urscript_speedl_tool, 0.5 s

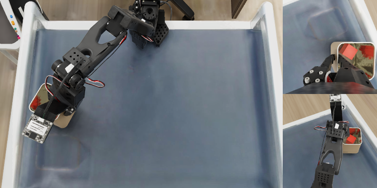R -176 624 124, -24 93 -29, -90 -10 43, 3. Camera 712, -1 96 26, 100 1 0

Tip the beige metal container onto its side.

speedl(in_tool([-0.017, 0.001, -0.028, -0.05, 0.33, 0.61]), a=5)
rq_move(255)
